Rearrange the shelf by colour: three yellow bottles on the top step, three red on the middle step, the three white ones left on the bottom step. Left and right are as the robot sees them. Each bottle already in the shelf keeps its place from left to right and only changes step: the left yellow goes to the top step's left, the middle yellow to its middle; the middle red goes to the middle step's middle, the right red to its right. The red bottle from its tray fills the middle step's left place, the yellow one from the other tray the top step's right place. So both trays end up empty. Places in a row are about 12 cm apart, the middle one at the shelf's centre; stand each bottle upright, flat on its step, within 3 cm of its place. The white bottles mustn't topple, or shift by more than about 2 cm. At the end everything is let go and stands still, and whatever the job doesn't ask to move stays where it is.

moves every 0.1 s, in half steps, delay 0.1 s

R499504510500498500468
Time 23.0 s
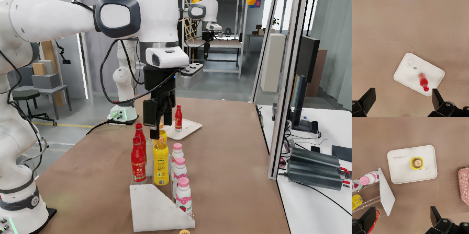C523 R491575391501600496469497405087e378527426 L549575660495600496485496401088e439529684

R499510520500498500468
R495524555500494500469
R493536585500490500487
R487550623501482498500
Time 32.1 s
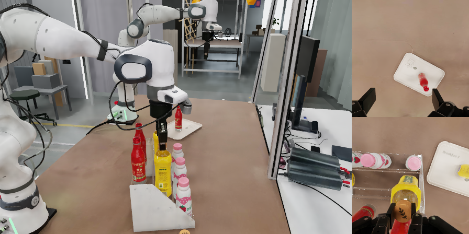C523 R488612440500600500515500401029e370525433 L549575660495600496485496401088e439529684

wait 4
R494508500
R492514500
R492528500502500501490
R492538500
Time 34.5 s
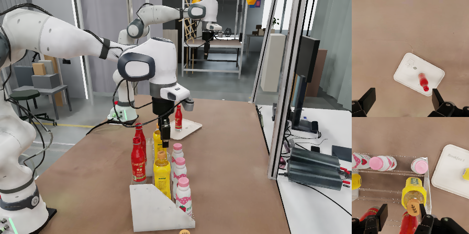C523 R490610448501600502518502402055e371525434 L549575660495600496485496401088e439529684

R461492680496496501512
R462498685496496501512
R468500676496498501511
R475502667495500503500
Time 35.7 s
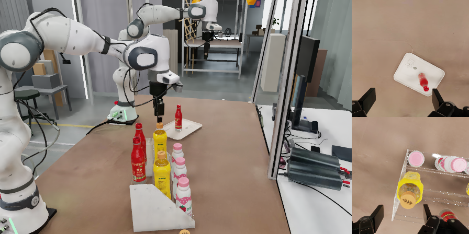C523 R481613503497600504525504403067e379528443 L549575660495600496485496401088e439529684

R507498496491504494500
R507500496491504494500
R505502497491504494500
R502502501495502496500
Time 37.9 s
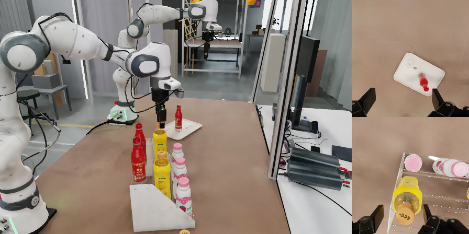C523 R483621503499600500523500403066e382529444 L549575660495600496485496401088e439529684

R493508494499502498460
R491506494498502499460
R491504494500500500460
R491504494500500500469
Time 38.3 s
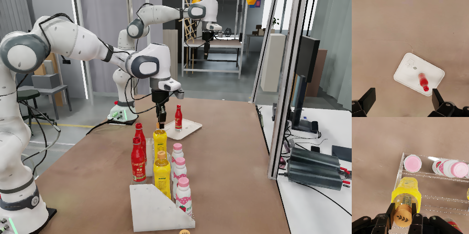C523 R484622503500600500523500403030e382529444 L549575660495600496485496401088e439529684

R491504494500500500471
R491504494500500500471
R491504494500500500471
R491504494
R491504494
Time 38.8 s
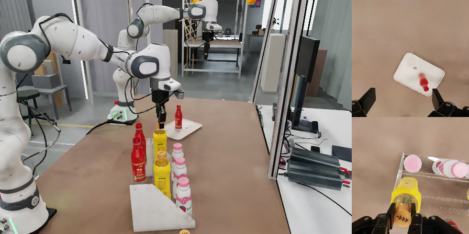C523 R484622503500600500523500403029e382529443 L549575660495600496485496401088e439529684

R491504495
R493504496
R494504498
R496504499
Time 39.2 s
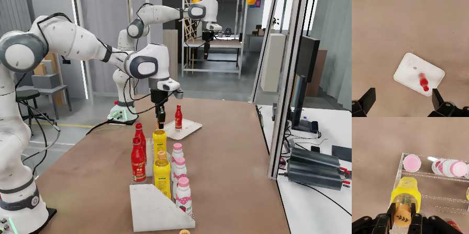C523 R483622503501600500523500403029e381529443 L549575660495600496485496401088e439529684

R496502499
hold
R499484498
R499468498
R506436491
R516404488
R521368485
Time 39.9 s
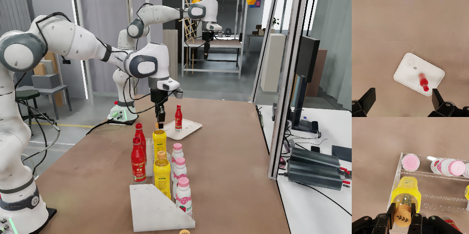C523 R483620502501600499522499402029e380528443 L549575660495600496485496401088e439529684

R523346484
R525348490
R528358497504498501490
R507384504
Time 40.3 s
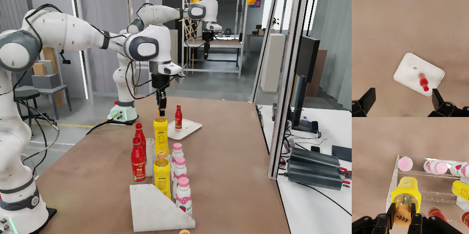C523 R485602498501600498520498402029e379528442 L549575660495600496485496401088e439529684

R487404509503498503490
R448422509503500503490
R415428508
R392454510
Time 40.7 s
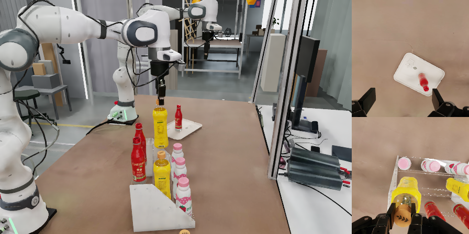C523 R483591496501600498519498402029e377527442 L549575660495600496485496401088e439529684

R379482510504502501490
R394506508
R414518510
R449512513506502500490
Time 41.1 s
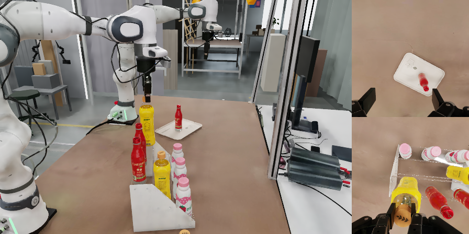C523 R469589496500600496519496402029e365525440 L549575660495600496485496401088e439529684

R474502518508502500490
R490490520509502498490
R496484524511502499490
R498480524511502499490
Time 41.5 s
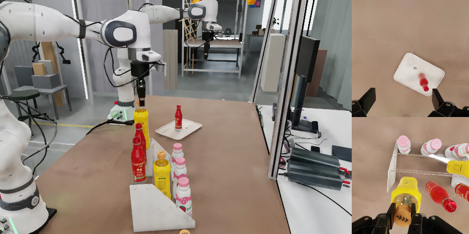C523 R465592495500600496519496402029e360524439 L549575660495600496485496401088e439529684

R496478524508500500490
R497480518506500500490
R499482512
R502488509
